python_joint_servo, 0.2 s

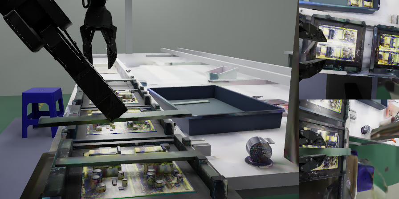R joints -6 -119 71 -154 -84 -20 -37, 260 -331 162, 60 4 -80, 6 -100 0, 24. L joints -64 77 -73 -154 39 75 -37, 257 203 160, 2 -24 -97, -100 -10 0, 48. Camera 237 -718 254, 17 96 -21, 98 -18 0
right.servo_j([-0.104, -2.083, 1.247, -2.693, -1.462, -0.349, -0.639])
right.gripper.move(0.024)
left.servo_j([-1.117, 1.350, -1.278, -2.693, 0.674, 1.301, -0.654])
left.gripper.move(0.048)

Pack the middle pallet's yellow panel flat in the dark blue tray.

right.gripper.move(0.000)
left.servo_j([-1.140, 1.331, -1.308, -2.703, 0.616, 1.296, -0.706])
